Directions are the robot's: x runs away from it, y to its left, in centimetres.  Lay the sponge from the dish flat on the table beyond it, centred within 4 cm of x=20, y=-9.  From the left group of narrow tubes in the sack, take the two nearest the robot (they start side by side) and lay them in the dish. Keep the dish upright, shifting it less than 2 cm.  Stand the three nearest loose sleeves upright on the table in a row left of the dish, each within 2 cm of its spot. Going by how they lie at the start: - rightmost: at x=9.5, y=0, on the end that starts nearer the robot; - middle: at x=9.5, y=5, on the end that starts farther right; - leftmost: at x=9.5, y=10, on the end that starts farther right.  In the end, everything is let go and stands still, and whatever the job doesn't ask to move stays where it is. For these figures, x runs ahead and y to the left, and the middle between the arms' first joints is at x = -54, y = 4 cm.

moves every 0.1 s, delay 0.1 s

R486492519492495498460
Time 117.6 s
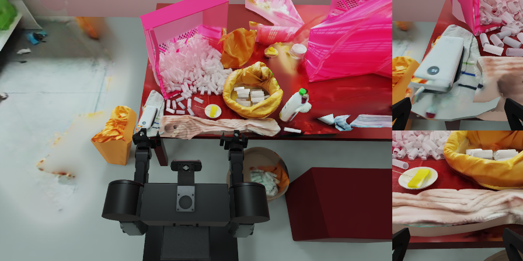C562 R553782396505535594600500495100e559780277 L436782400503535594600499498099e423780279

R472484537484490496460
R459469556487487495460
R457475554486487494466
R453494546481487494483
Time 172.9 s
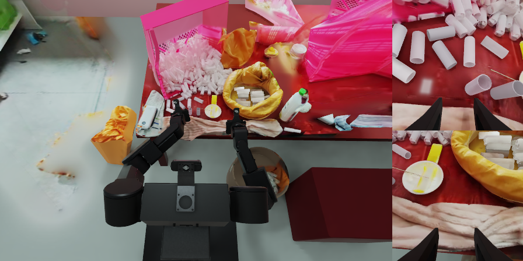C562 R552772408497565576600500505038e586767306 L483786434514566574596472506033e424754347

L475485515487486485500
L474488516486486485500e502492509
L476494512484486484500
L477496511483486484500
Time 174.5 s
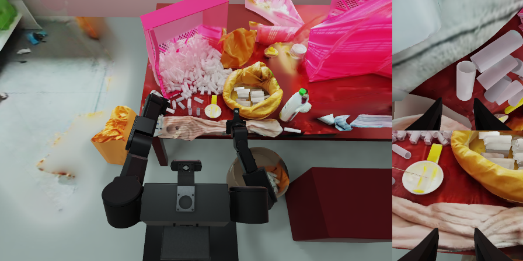C562 R552772408497565576600500505038e586767306 L461793441540589522543460581033e428738361

L496491507
L496491507
L497492505
L497497502
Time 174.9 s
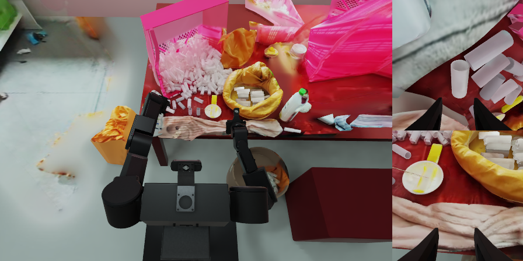C562 R552772408497565576600500505038e586767306 L461791443540589523543459581033e428737361

L498499501
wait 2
L501506503
L503511504502500501500
L503513501
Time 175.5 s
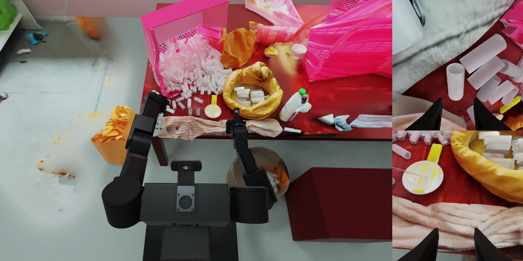C562 R552772408497565576600500505038e586767306 L459792445538589526543458580033e428736362

L509513499
L508513498
L507510500
L505505500
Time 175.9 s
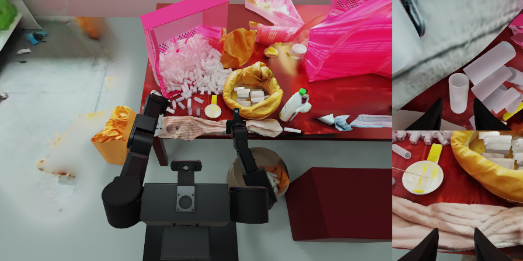C562 R552772408497565576600500505038e586767306 L460796445538589526543458580033e429736362

L506506499
L507507500
L508508499
L507505499
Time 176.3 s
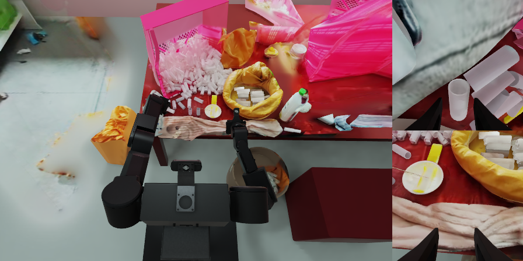C562 R552772408497565576600500505038e586767306 L461797446538589526543458580033e431734363

L505503498
L504502499
L504502499
L504501499
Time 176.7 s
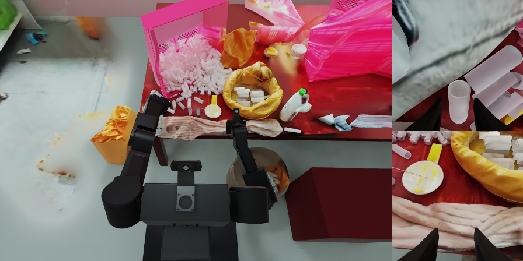C562 R552772408497565576600500505038e586767306 L461798446538589526543458580033e431734364

L505500499
L504500500
L503500500
hold
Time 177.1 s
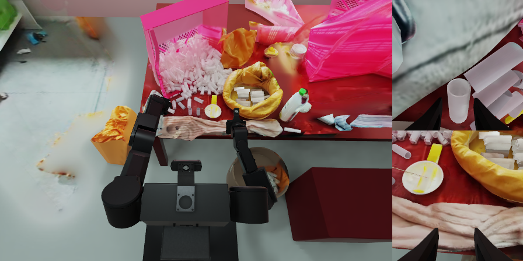C562 R552772408497565576600500505038e586767306 L463798446539589525543458580033e432734364

hold
hold
L501501500500500500495
L502501499500500500495
L502502499
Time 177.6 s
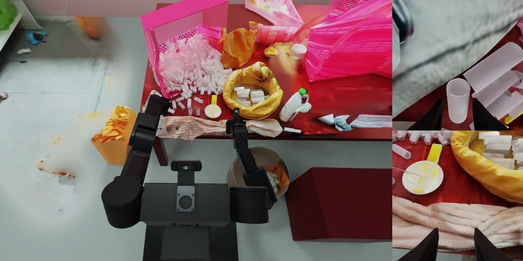C562 R552772408497565576600500505038e586767306 L463798446539589525543458580028e432733364

L502502500
L502503500
L501503499
hold
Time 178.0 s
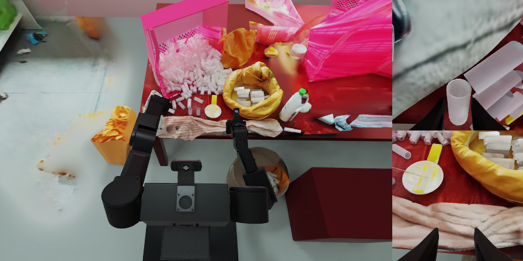C562 R552772408497565576600500505038e586767306 L463799446539589525543458580028e432733364

hold
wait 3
L500500500500500500495
L500500500500500500495
L500500500500500500495
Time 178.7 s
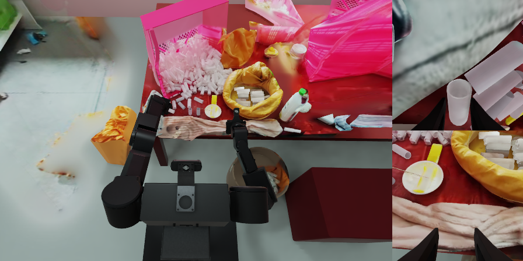C562 R552772408497565576600500505038e586767306 L463799446539589525543458580024e432733364

L500500500500500500495
L500500500500500500495
L500500500500500500495
L500500500500500500495
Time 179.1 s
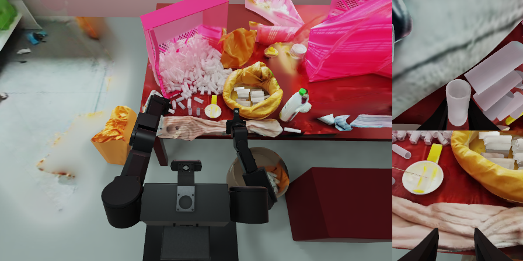C562 R552772408497565576600500505038e586767306 L463799446539589525543458580020e432733364

L500500500500500500495
L500500500500500500508
hold
hold
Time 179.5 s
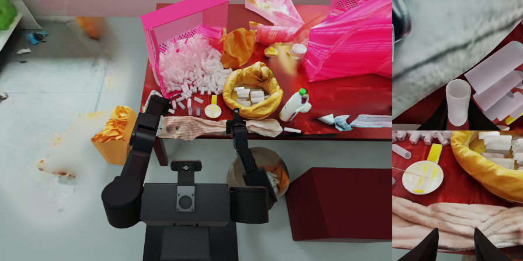C562 R552772408497565576600500505038e586767306 L463799446539589525543458580020e433733364

hold
L504497499499498500500
L507494497499496500500
L515493497498493501500
L522492499499490500500
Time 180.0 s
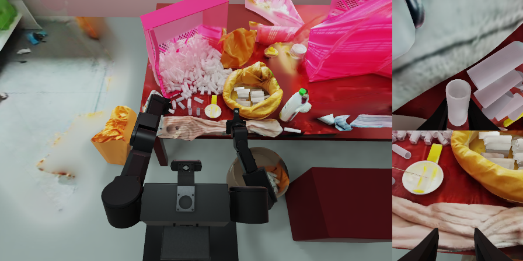C562 R552772408497565576600500505038e586767306 L463798445536590525539461584020e434733364

L528497496497489499500
L525498497497489499500
L519500497497491499500
L515501497498493499500
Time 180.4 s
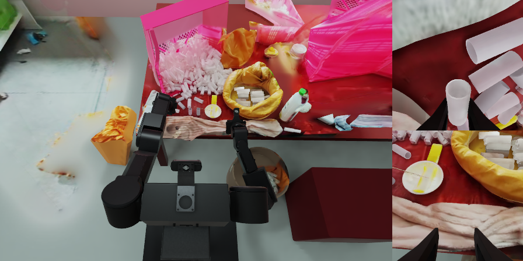C562 R552772408497565576600500505038e586767306 L472797444530592527525465590020e440735364

L511502497498494500500
L509501498498495500500
L510501498497495499500
L506500500498497499500
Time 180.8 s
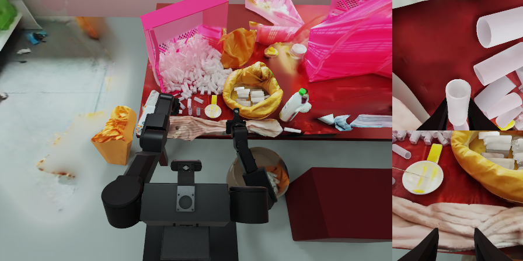C562 R552772408497565576600500505038e586767306 L476798443526593527516469594020e445736363

L505501500499498499500
L503505499499498501500
L505507498499498500500
L505503498499499499514
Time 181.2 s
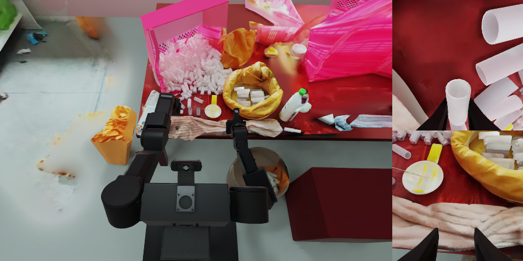C562 R552772408497565576600500505038e586767306 L477799443525593526513470594020e446735364

L502500499
L500500501500500500496
L500499501500500500495
hold
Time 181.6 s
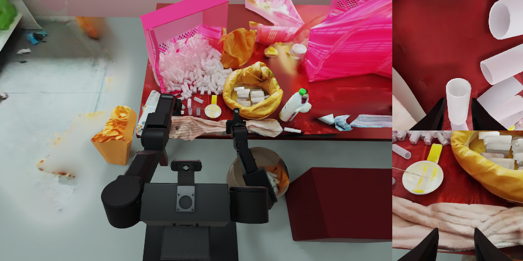C562 R552772408497565576600500505038e586767306 L478799443526593526513470595023e446735364

hold
hold
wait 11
L496500501501501496505
L493499501501502493505
